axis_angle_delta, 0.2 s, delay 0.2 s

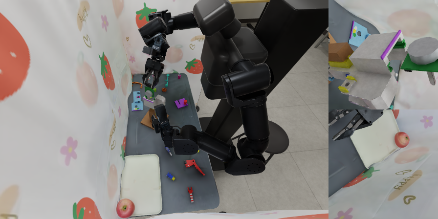R 346 13 371, 39 60 -70, 84 -54 0, 38. L 322 122 219, 22 -82 -52, -97 -25 0, 24. Camera 323 575 956, -5 -56 -83, -100 10 0

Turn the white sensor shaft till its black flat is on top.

right position: 0.2 -0.1 -0.9; rotation: 0.19 0.55 -0.81 0.3; gripper: 0.0
left position: 0.0 0.0 0.0; rotation: -0.61 0.22 -0.76 0.1; gripper: 2.4
